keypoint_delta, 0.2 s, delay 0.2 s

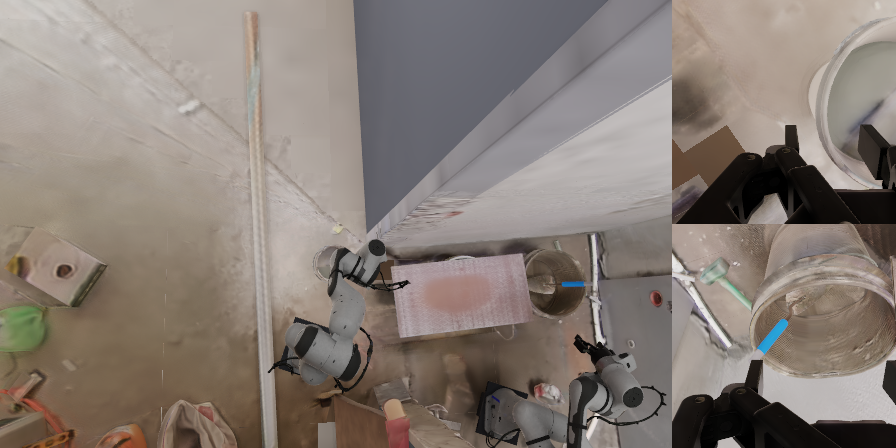R 1217 1764 -130, 17 86 48, -95 2 31, 89. L 332 2026 161, -9 98 -16, -86 1 51, 50. Camera 2283, 12 98 17, 99 -12 0

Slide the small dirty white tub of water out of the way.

L493527498497500504505501499
